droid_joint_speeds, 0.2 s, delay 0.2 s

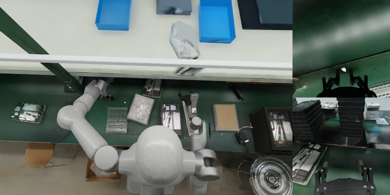R joints -22 8 2 -121 7 25 7, 459 -217 198, 95 15 -29, 16 -99 1, 71. L joints -82 44 125 -62 -102 51 -4, 445 380 19, 0 0 -100, -26 -97 0, 21. Camera 61 46 1282, 30 2 -95, 4 -100 -1

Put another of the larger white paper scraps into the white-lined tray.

[0.00, 0.00, 0.00, 0.00, 0.00, 0.00, 0.00, 0.00, 0.04, -0.03, 0.01, 0.05, 0.01, -0.03, -0.03, 0.70]
